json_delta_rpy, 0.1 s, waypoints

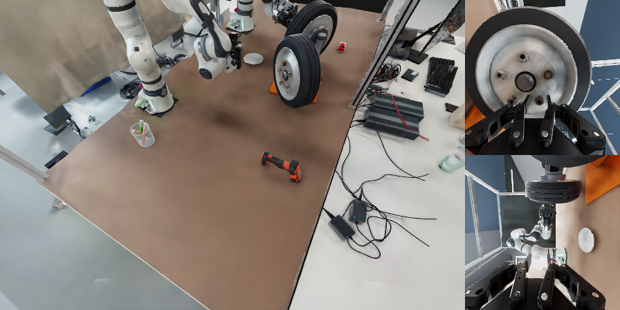R 285 -97 261, -3 100 0, 0 0 -100, 40. L 510 243 229, 83 -56 0, -4 -6 100, 42. Camera 853 -1130 863, -29 48 -83, 87 50 -2

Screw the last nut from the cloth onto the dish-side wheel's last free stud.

{"right": {"position": {"x": -0.1, "y": 0.0, "z": 0.1}, "rotation": {"roll": 0.3, "pitch": 0.0, "yaw": -0.1}, "grip": 0.46}, "left": {"position": {"x": -2.1, "y": -4.1, "z": 1.9}, "rotation": {"roll": -29.0, "pitch": 17.7, "yaw": -5.5}}}
